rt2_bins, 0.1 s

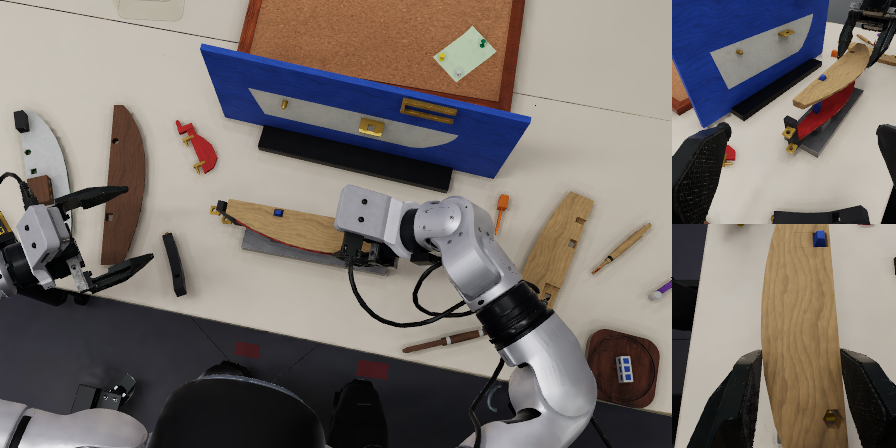R 293 -21 104, -2 72 -70, 100 1 -1, 43. L 244 216 160, 59 -78 -21, -80 -60 0, 81. Camera 82 -54 940, 26 5 -96, 20 -98 0

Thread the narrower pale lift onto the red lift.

0 128 128 127 128 128 128 255 128 128 128 128 128 128 0
